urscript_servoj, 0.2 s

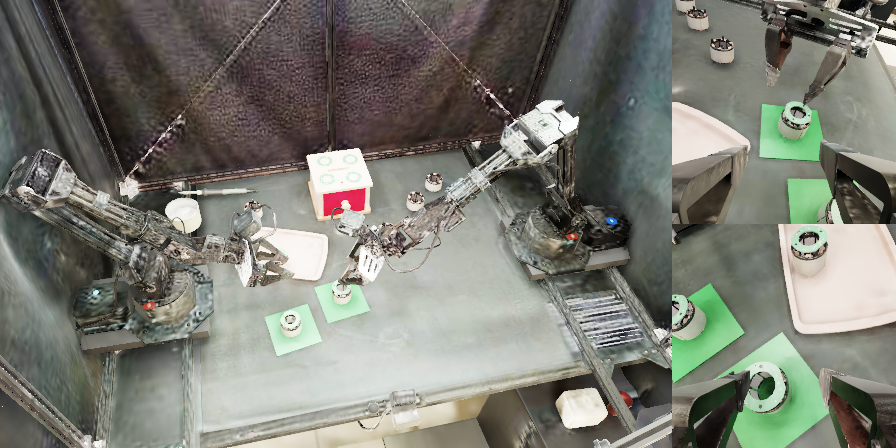R joints 8 20 17 -54 21 84, -21 59 80, 19 64 -75, 89 -44 -15, 53. L joints -8 -34 81 -19 -21 1, -15 192 125, -2 -89 -46, -97 -9 22, 53. Camera -703 218 1040, 65 -13 -75, -20 -98 0
servoj([0.1479, 0.3452, 0.3009, -0.9391, 0.3659, 1.4659]) # right
rq_move(0) # right
servoj([-0.1330, -0.5967, 1.4196, -0.3351, -0.3675, 0.0126]) # left
rq_move(0) # left

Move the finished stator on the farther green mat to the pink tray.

servoj([0.1086, 0.3672, 0.2596, -0.7976, 0.2274, 1.1588]) # right
servoj([0.0342, -0.7701, 1.4770, -0.2846, -0.2442, 0.0043]) # left
